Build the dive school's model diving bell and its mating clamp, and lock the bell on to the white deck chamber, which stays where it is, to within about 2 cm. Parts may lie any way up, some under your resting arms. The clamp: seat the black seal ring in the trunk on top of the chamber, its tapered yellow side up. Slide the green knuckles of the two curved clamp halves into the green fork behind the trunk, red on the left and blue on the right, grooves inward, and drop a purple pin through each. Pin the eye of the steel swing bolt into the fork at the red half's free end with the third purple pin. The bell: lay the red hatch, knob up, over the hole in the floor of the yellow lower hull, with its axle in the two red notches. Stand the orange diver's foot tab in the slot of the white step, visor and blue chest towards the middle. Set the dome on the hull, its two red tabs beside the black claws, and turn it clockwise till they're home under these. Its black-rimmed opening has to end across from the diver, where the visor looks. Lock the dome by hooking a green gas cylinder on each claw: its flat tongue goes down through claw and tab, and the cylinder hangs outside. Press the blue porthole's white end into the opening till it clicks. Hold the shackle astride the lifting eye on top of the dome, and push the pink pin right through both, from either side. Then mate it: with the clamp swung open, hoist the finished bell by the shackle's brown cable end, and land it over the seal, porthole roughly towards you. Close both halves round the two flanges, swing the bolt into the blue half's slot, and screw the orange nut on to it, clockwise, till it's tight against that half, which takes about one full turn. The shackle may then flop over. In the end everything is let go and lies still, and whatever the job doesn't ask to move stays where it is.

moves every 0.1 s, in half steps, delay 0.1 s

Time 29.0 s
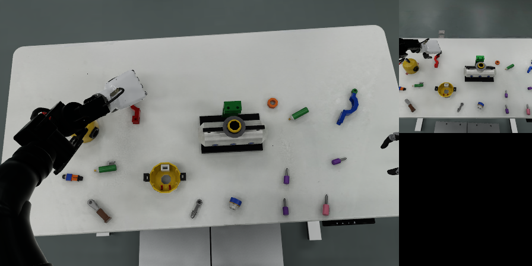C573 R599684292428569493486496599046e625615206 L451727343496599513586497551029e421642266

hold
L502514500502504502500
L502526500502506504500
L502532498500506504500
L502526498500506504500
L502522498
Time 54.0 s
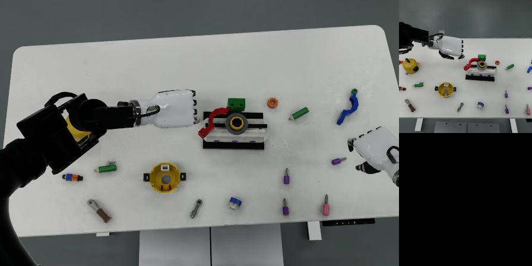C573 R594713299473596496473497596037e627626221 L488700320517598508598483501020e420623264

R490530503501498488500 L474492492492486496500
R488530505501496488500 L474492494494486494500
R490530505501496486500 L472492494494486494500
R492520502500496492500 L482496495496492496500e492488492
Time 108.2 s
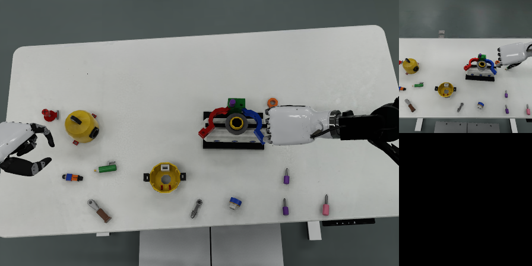C573 R546697307500600491400500505032e605614254 L419684295565576499511491599023e386622206

R517504477496506500500
R518506475496506500500
R518504475
R519504477496504502500e509486485
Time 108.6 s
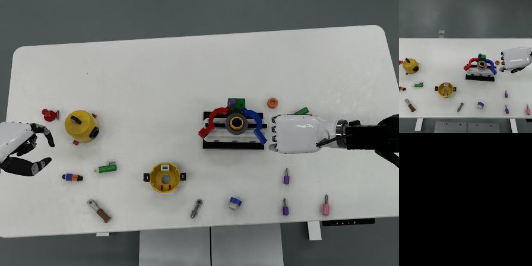C573 R550698301500599488400501508032e609613250 L419684295565576499511491599023e386622206

R515502483496506502500e503486488
R507506490
R507518490
R509526487498502500500
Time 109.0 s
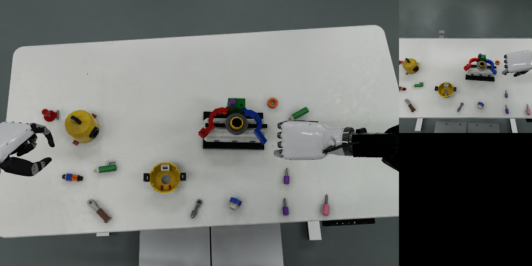C573 R552700299499599486401500511032e610612248 L419684295565576499511491599023e386622206

R509528485496504500500
R509528485
R509528485496502502500
R507528484
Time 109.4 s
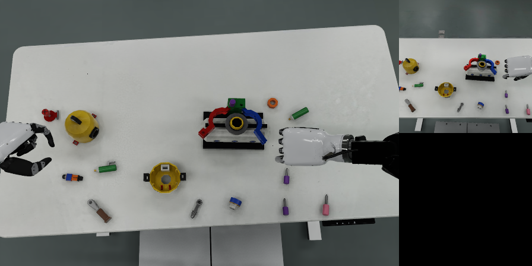C573 R554706296498599485401500512032e610614249 L419684295565576499511491599023e386622206

R507522488
R505522490498502500500
R504526492
R505532490
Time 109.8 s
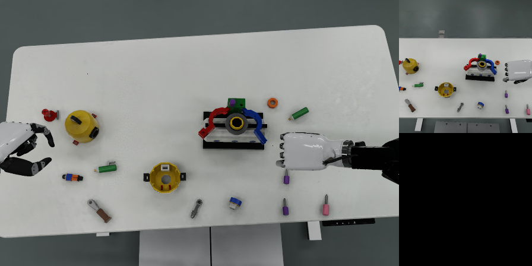C573 R555710295498599484401500513032e611616249 L419684295565576499511491599023e386622206

R505532490498502500500
R505532490
R502530492
R502528492e508526500
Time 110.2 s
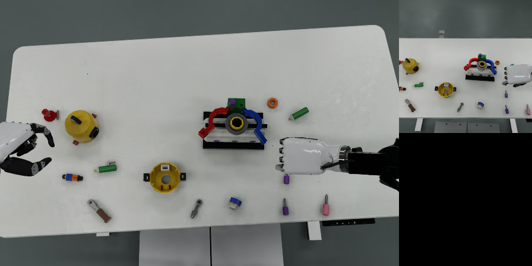C573 R556716293498599484401500514032e611619250 L419684295565576499511491599023e386622206

R502526492498502500500e510526497
R509524489
R506518492
R504516496
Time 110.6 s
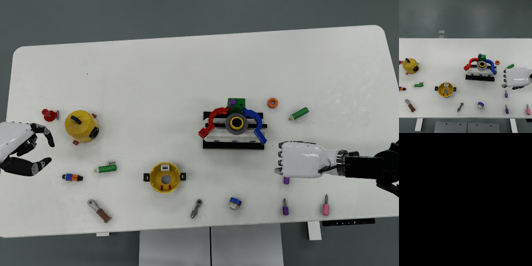C573 R556719292498599483401501515032e612623251 L419684295565576499511491599023e386622206

R502518496
R502516496
R502514494
R502514494e506518496
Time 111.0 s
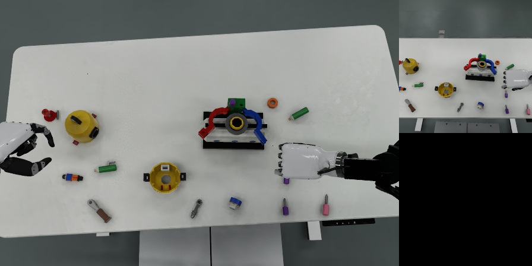C573 R556722292498599483401501515032e612624251 L419684295565576499511491599023e386622206

R500514496498500500500e506518496
R506516492
R504512494
R502510496
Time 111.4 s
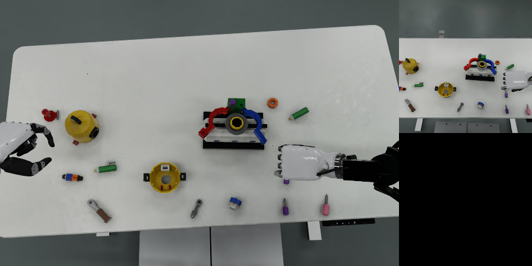C573 R557724292498598483401501515032e612627251 L419684295565576499511491599023e386622206

R500508498
R500508496
R500508496498502502500
R502510496
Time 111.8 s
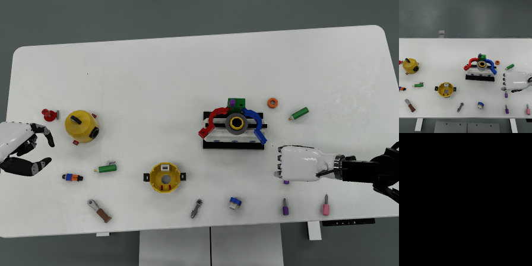C573 R557725291498598482401500516032e612628251 L419684295565576499511491599023e386622206

R502510496
R500510496
R500510496
R502510496
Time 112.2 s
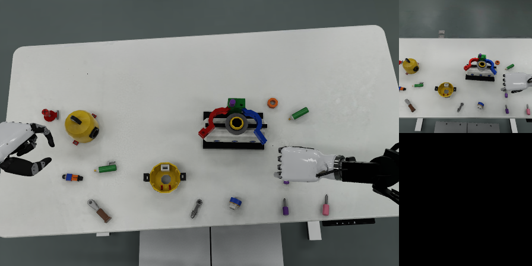C573 R557727291497598482401500516032e612629251 L419684295565576499511491599023e386622206

R502508496
R500506498
hold
Re506508494
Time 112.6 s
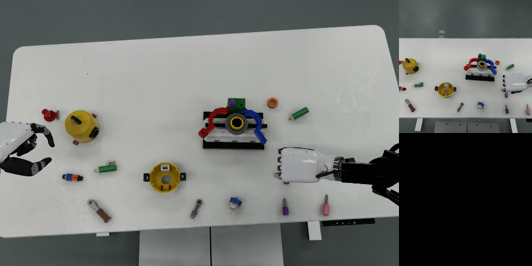C573 R557728291497598482401500516032e612629251 L419684295565576499511491599023e386622206

Re506506494
R506506494
hold
R498496502
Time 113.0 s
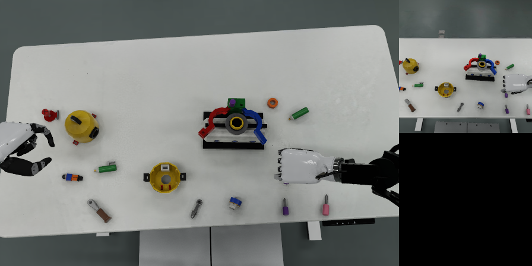C573 R557728290498598481401501516032e612630251 L419684295565576499511491599023e386622206

hold
hold
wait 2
R500508498
R500514498
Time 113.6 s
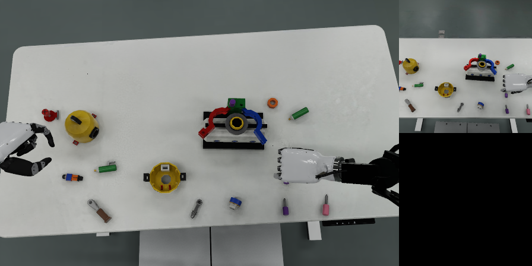C573 R557728291497598482401500516032e612630251 L419684295565576499511491599023e386622206

R500516498
R498516496
R498514496
R498512496
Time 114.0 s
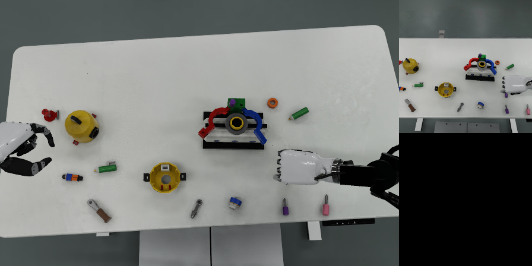C573 R557731290497598482401500516032e612632252 L419684295565576499511491599023e386622206

R500512498
R500510498
R498510498
R498508500
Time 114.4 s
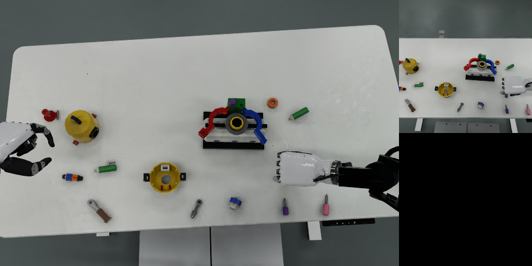C573 R557733290497598482401500516032e612633252 L419684295565576499511491599023e386622206

R498506500
R500506500
R500506498
R498508498
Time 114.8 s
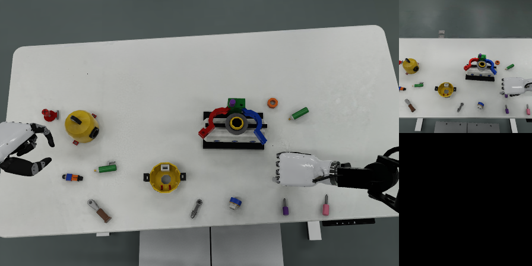C573 R557734290497598482401500516032e611634252 L419684295565576499511491599023e386622206

R498508498
R498508498
R500508498
R498508500
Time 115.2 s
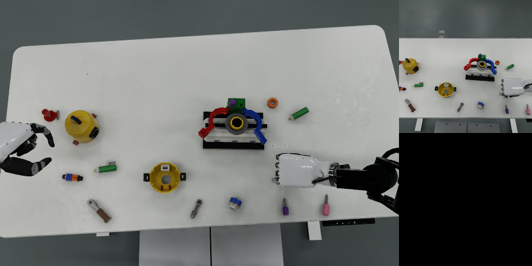C573 R557736289497598482401500516032e611635253 L419684295565576499511491599023e386622206

R498508500
R498506500
hold
hold
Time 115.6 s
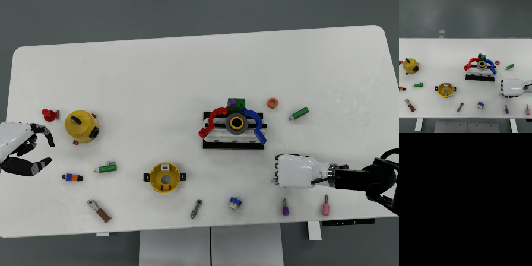C573 R557737289497598481401500516032e611636253 L419684295565576499511491599023e386622206

hold
hold
R500500500500500500466
R500500500500500500466
R500500500500500500490
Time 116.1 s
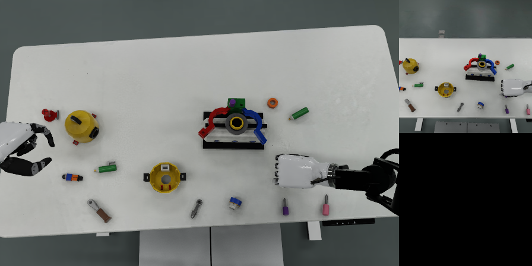C573 R557737289497598482401500516013e611636253 L419684295565576499511491599023e386622206

R500500500500500500492
R500500500500500500492
R500500500500500500492
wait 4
R500488500
R500476500
R502476502
R502474502
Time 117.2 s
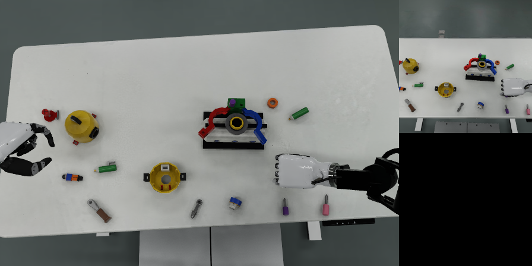C573 R557734289497598481401500516013e612634252 L419684295565576499511491599023e386622206

R502472502
R502468504
R502472504
R500482502
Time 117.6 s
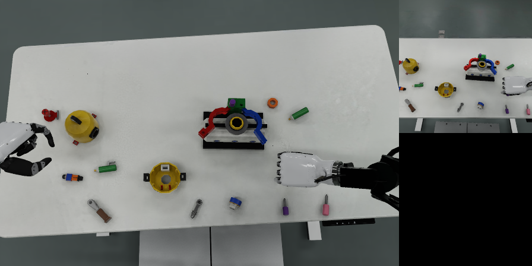C573 R557729289497598481401500516013e613631251 L419684295565576499511491599023e386622206

R500492502
hold
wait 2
R500488504498502502492
R498476506498504504492
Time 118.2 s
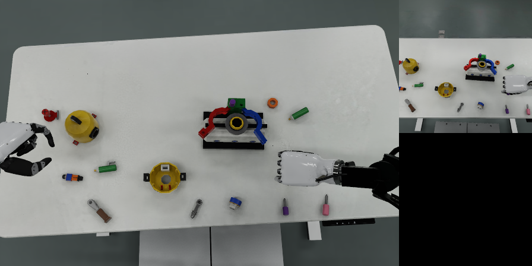C573 R557728289497598481401500516013e613629250 L419684295565576499511491599023e386622206

R497470510498506504492
R496470508498506504492
R496470508498504504492
R498470506496504504492
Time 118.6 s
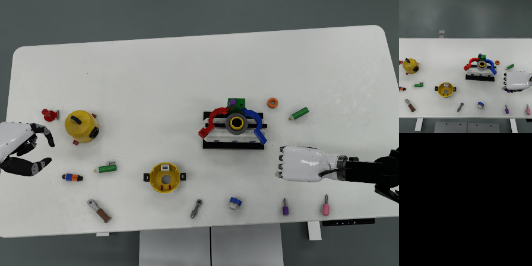C573 R556722290493597479402497520013e614627249 L419684295565576499511491599023e386622206

R498470508496504504492
R498474508498504504492
R498474508498504504492
R496472508498504504492
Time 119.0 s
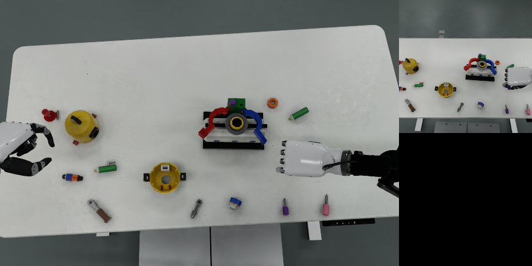C573 R555716291489596476403495523013e615625247 L419684295565576499511491599023e386622206

R496470508498504504492
R496470508496504504492
R498470508496504504492
R497470510498506504492
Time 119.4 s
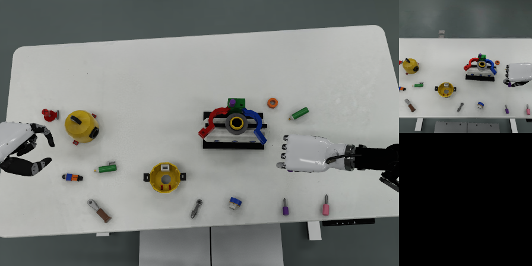C573 R554710293485595473404493526013e615623246 L419684295565576499511491599023e386622206

R498472508498506504492
R496474506498504504492
R496474508498504504492
R496472508498504506492
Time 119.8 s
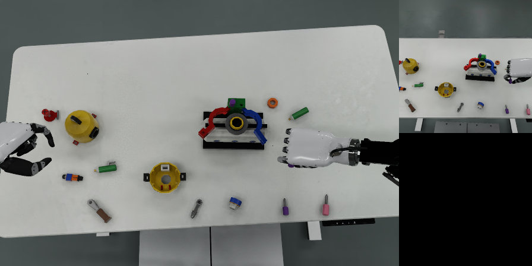C573 R553705294481594472405490530013e616621245 L419684295565576499511491599023e386622206

R498470508496504506492
R498472508496506504492
R497472510498506504492
R496470508498506506492
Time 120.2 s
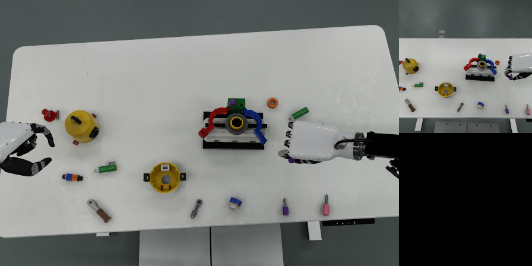C573 R552699296477593470407488534013e616619244 L419684295565576499511491599023e386622206

R496470508496506506492
R498476508498504504492
R495478512496506506492
R493478514491510510492e492490506
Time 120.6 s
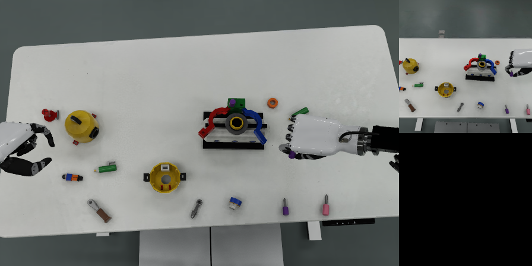C573 R551695297472591469409485538013e616618243 L419684295565576499511491599023e386622206

R491478515491510510492e492492508
R487474519493508510492
R491484511496506508492
R491492513493510510492
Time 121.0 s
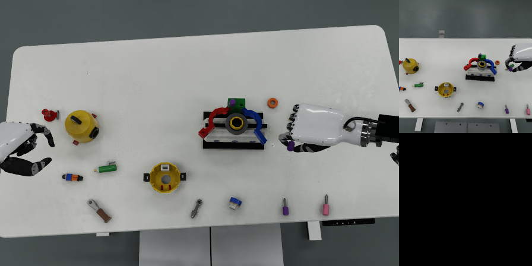C573 R549690300463586466413481545013e615618245 L419684295565576499511491599023e386622206

R487494517487516513492
R487498519487516513492
R485502519487516515492
R485504521485516515492
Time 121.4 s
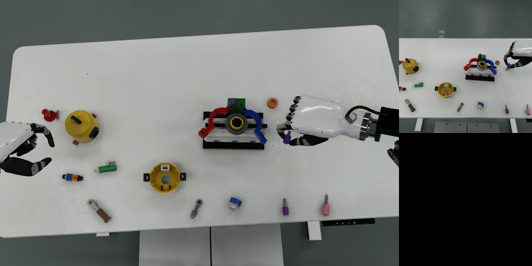C573 R546688304452580464420476555013e614619246 L419684295565576499511491599023e386622206

R487506519485514513492
R485506519487514515492
R483506519485516515492
R487508517487516513492
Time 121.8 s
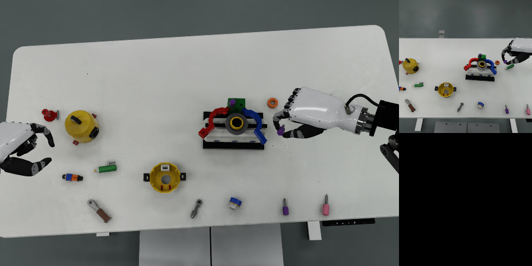C573 R543688308439570463430474566013e613623249 L419684295565576499511491599023e386622206

R485506519487514515492e502530506
R485506521485516517492e502534506
R489514515485516513492
R487510515485516513492
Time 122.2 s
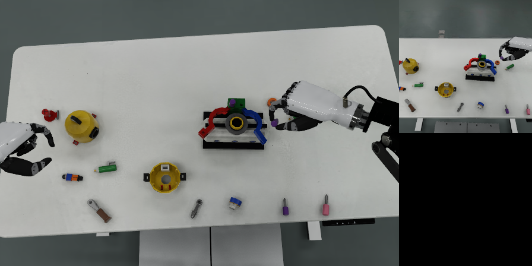C573 R540688313426558465442473577013e613628250 L419684295565576499511491599023e386622206

R485504519485516515492
R487508517487514513492
R485508519487514515492
R483506521485516517492e498534502
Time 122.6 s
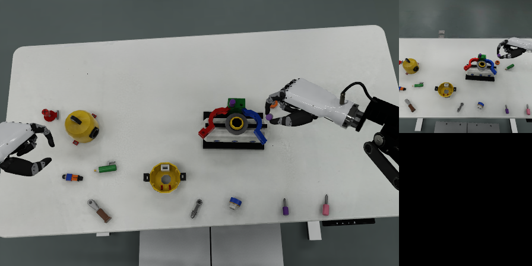C573 R537687318417546469455474585013e612632252 L419684295565576499511491599023e386622206

R485508517485516513492e500534500
R487518513485516513492
R485514515485516517492
R485510517487514515492
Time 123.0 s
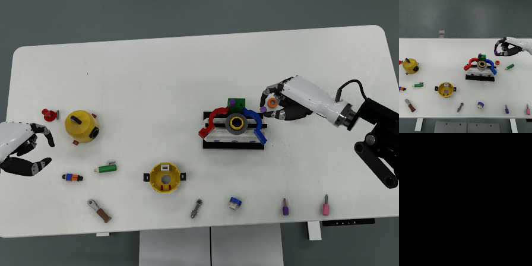C573 R534688322409533476468478592013e611637252 L419684295565576499511491599023e386622206

R485512519487514513492
R483512521485516515492
R483516517485516515492
R483518515487514515492
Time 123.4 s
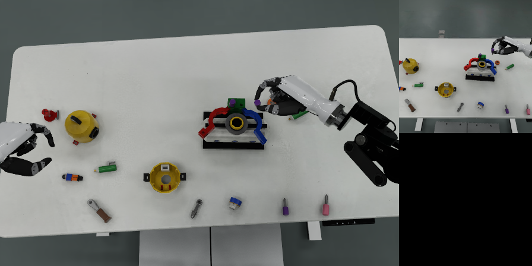C573 R531689327404521484481485597013e609642254 L419684295565576499511491599023e386622206

R485518515489514513492
R485520515489512511492
R487516511491510510492e492530500
R489516509491508510492e492528498
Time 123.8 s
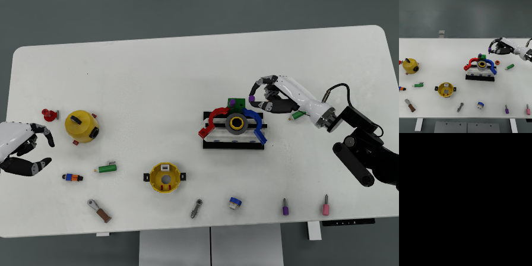C573 R528691330401511492490489599013e607647255 L419684295565576499511491599023e386622206

R494522506492508508492
R492518508492508508492
R492514508494506508492
R494514506494506506492
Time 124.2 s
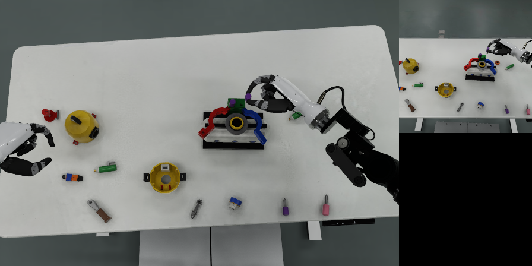C573 R527694332400505496496495600013e606651255 L419684295565576499511491599023e386622206

R494512506496506506492
R494510506496506504492
R494510504496504504492
R496508502
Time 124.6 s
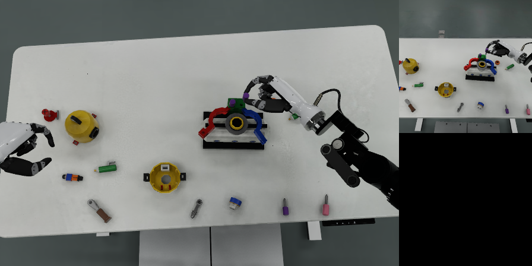C573 R526696333400503500500497600013e605653255 L419684295565576499511491599023e386622206

R498510502
R498510500
R498510500
R498510500
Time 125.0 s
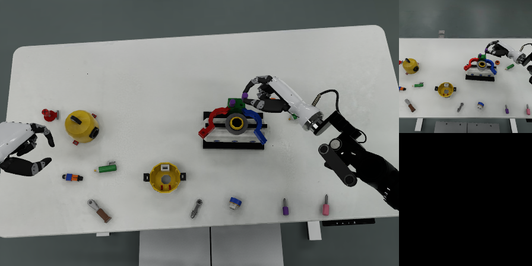C573 R526697334400502500500498600013e604654255 L419684295565576499511491599023e386622206

R498510498498502502492
R498510498
R498510500
R498508500
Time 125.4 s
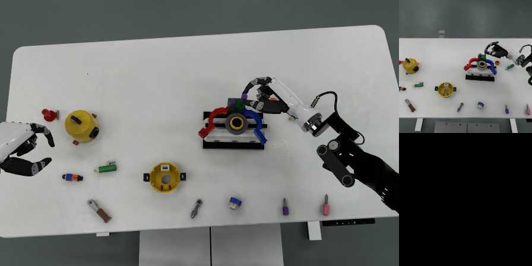C573 R525699334400501501501498600013e603655255 L419684295565576499511491599023e386622206

R498508500
R500508500
R498510500
R498508498498500502492
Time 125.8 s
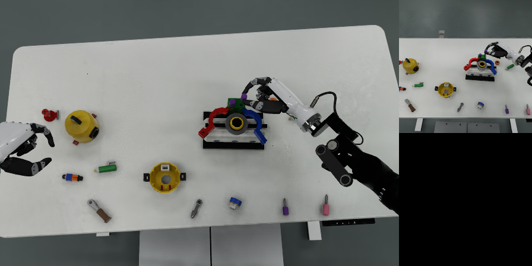C573 R525700334400501502502498600013e603656255 L419684295565576499511491599023e386622206

R498506498
hold
hold
hold
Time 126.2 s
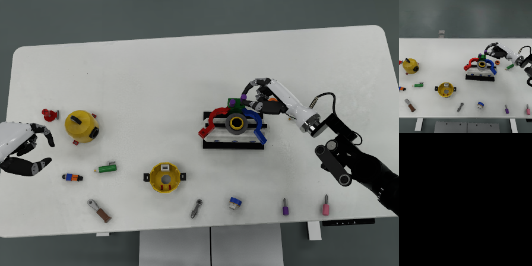C573 R525701334400500501501499600013e602656256 L419684295565576499511491599023e386622206

R498504498
R498506498500500498492
R500506498
R500508500
R500508500
R500510498
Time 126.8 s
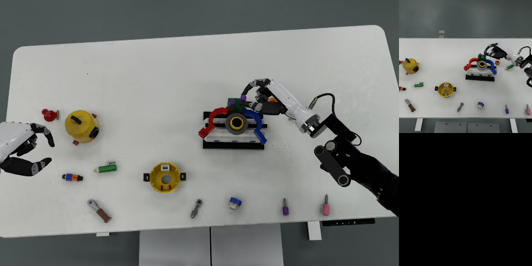C573 R525702334400501502502499600013e602657256 L419684295565576499511491599023e386622206

R500510498
R500510500
R498508500
R498508498
